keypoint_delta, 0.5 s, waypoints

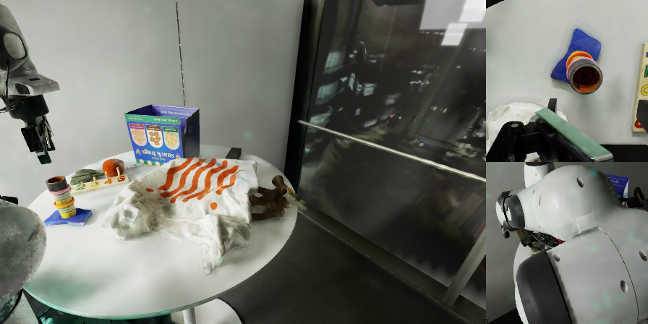R -520 287 589, 2 100 3, -49 -2 87, 81. Camera 497, 1 44 90, 100 -2 0

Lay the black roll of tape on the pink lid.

R502493499494498498494501488
